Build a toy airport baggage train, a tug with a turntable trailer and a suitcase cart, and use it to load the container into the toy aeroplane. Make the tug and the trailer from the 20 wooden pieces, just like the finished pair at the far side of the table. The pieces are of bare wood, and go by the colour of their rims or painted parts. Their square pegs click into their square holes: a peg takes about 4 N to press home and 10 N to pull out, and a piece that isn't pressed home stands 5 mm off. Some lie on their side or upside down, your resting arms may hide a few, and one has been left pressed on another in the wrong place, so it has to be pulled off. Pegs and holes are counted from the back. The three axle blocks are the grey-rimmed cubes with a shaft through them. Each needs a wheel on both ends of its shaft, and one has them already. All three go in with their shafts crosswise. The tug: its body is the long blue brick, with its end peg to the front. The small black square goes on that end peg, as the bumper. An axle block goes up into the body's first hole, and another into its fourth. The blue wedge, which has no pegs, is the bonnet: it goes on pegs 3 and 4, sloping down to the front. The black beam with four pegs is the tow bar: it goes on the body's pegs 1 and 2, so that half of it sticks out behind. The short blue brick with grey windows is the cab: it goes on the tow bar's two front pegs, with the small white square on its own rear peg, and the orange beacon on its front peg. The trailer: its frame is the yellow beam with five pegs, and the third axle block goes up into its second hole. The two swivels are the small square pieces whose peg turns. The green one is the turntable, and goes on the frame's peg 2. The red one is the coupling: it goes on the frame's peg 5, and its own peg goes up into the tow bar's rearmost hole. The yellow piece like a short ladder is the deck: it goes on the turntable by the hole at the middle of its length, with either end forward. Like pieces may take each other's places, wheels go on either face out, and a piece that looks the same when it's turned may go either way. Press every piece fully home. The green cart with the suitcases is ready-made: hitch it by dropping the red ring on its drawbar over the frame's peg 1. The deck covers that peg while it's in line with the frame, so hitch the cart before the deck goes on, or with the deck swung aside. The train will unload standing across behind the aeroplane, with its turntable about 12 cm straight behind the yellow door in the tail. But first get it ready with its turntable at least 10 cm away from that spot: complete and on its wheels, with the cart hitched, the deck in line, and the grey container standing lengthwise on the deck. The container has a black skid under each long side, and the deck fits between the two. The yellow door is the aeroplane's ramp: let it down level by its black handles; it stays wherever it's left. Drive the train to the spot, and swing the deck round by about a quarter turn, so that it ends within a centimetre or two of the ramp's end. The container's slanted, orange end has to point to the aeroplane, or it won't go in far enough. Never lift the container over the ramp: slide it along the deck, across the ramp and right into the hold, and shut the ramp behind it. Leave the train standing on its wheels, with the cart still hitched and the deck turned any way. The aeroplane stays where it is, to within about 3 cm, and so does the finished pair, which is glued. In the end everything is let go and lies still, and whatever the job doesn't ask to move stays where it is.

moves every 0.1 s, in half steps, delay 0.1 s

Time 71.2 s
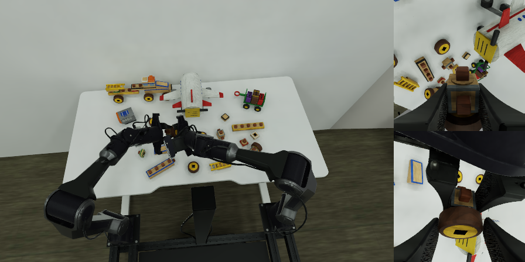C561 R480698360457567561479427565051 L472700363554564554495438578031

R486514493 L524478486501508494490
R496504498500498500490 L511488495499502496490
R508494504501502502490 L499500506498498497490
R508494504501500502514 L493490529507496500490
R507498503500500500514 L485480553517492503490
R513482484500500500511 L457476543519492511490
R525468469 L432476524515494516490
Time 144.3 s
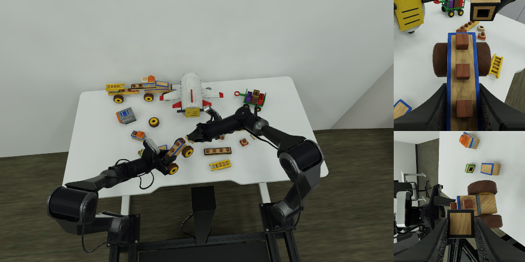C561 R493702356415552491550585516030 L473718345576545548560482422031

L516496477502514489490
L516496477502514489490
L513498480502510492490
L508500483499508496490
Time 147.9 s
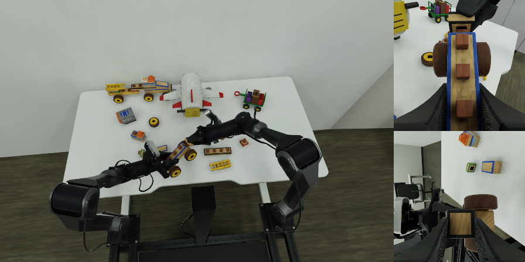C561 R492706355412547491546588512030 L476717341582539542553480417031

R491504494
R493504497
R496504498
R498502497
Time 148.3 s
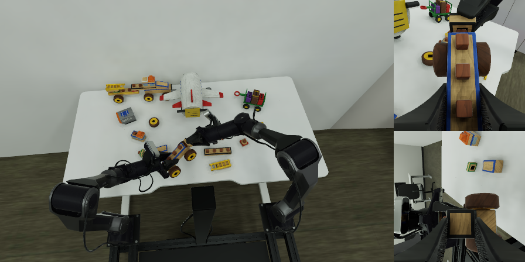C561 R491706354412547492546588512030 L476717341582539543553480418031

R498502497
R498502497
R498502497
R498502497
R498502497
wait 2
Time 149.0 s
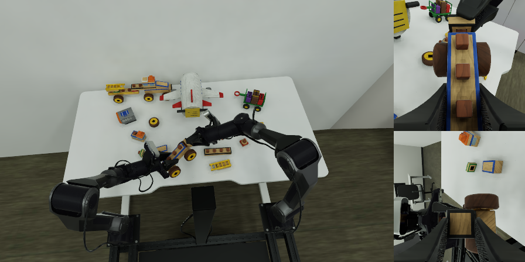C561 R491706354412548492546588512030 L476717341582539543553480418031

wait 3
R498502494500498500490 L503494505502500499490
R495506484497496499490 L504488507503500498490
R494506487 L504488507
R491508482497494499490 L504484509
R490512478497494499490 L505480511505500497490
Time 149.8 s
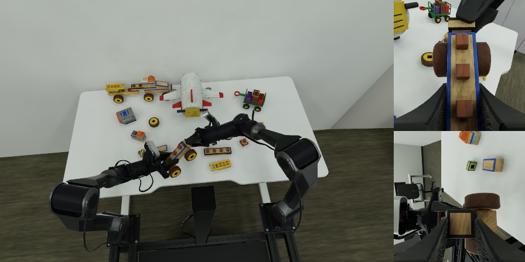C561 R490707354412547491546588512030 L476717341582539542552480417031

R488512474496492498490 L506478513507500496490
R486514468496490498490 L506474513508500494490
R485516467496490498490 L507472514508500494490
R486516464494488499490 L508468516510500493490
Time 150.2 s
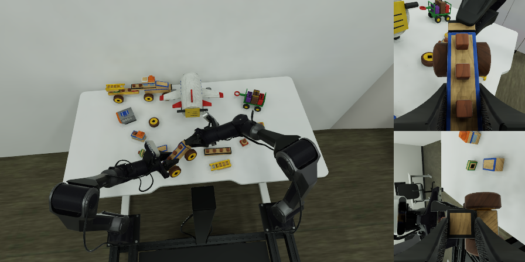C561 R490707353412547491546588512030 L476717341582539542552480417031

R486516464494488499490 L508468516510500493490
R487514466494488499490 L508468516510500493490
R487514466496488498490 L507468514509500492490
R487514466496488498490 L509468513509500492490
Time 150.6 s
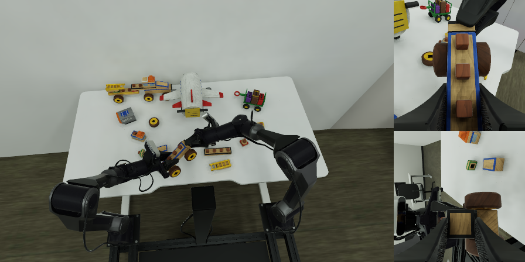C561 R489707353412547491546588512030 L476717342581540542553480417031

R487512466496488498490 L510466515509500492490
R487512466496488498490 L510468515509500492490
R487514466496488498490 L510468515509500492490
R487514466496488498490 L510466515509500492490
R487512466496488498490 L510466515509500492490
R496502486499496498490 L504486509503500498490
R503492508503502501490 L501504504498500504490
R502494506502502499514 L481498508495492503490
R501496504502500499514 L463494510492484503490
R514488503502500499511 L439490514489474505490
R527482504 L426490511490468507490
R538478506 L422486509488462508490
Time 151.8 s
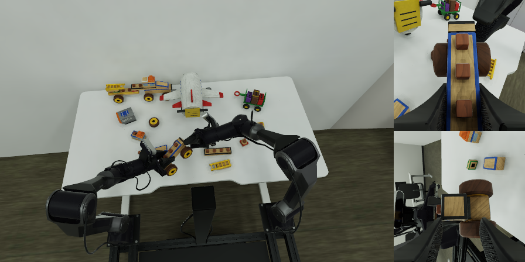C561 R490707353412547490546588512043 L470715344577542548560478423031

R546474508 L426488504489460509490
R534480508 L441488505488458510490
R521488506 L455486508488456508490
R511494505 L463492510486456507490
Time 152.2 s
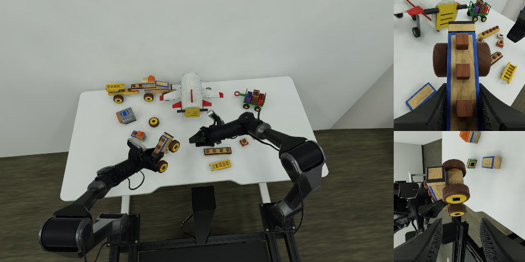C561 R495704353412547490546588512043 L460712345563548561576477440031

R507496507 L466498513486456507490
R507494507 L456504517486456507490
R507494507 L449508517487456506490
R506494506 L447508518488456503490
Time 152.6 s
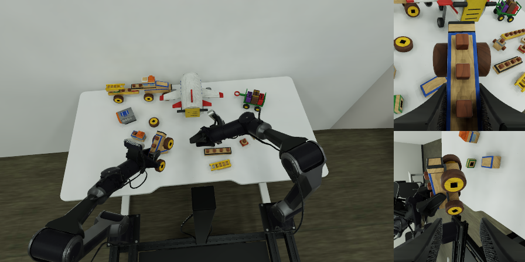C561 R495704353413547490546588512043 L456712347547556569588474461031

R503496505 L449506517489458502490
R502498503 L437506518492460510490
R499498503 L427508517495462518490
L422508520494458516490
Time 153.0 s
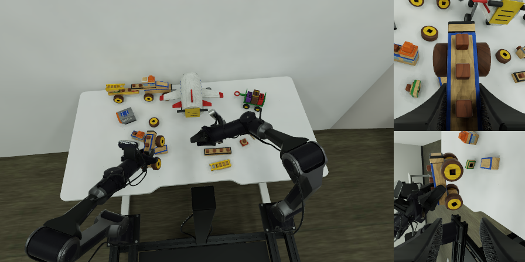C561 R496704353413548491547588512043 L449715349530561573595473483031

L424508519492454510490
L421510521491450508490
L417512524491448508490
L413512529491448508490
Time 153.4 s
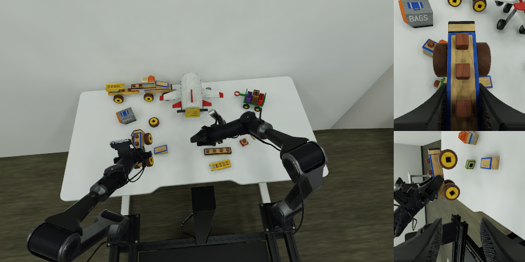C561 R496704353413548491547588512043 L438717352510566575597476508031

L411514532491448508490
L412518541489452509490
L414524547487454509490
L432516538491466508490
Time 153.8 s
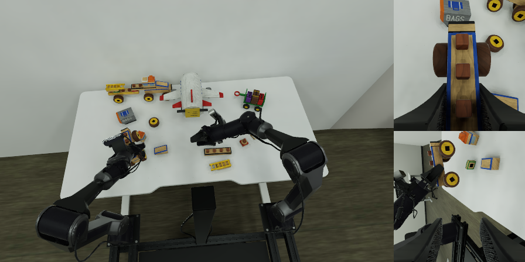C561 R496703354413548491546588512043 L426721359488572568590479538031

L437520539491470508490
L435528543488468508490
L431532548487468509490
L430534546486468512490
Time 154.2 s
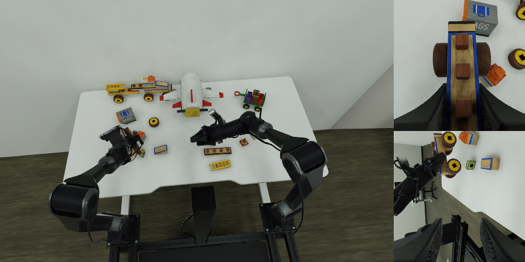C561 R496703354413548491546588512043 L419725366479576562584482551031

L434532541486472514490
L439528535488476515490
L451518523490480514490
L456512517491484515490
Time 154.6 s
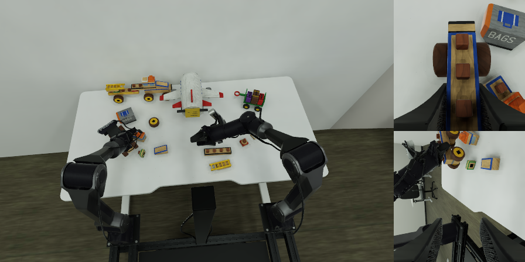C561 R496703354413548491546588512043 L412732374469579553577488563031

L461508514491484515490
L462508511491486515490
L466504506493488514490
L473504499494492513490
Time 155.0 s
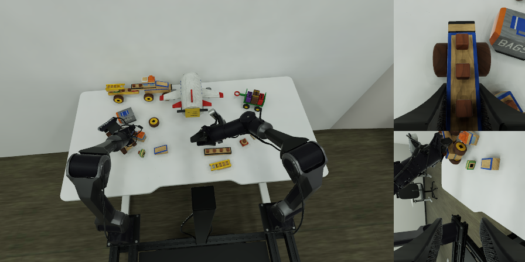C561 R496703354413548491546588512043 L409735377463580548572492569031

L478506495496496512490
L479508494497496509490
L481508496499498510490
L482512495498498508490
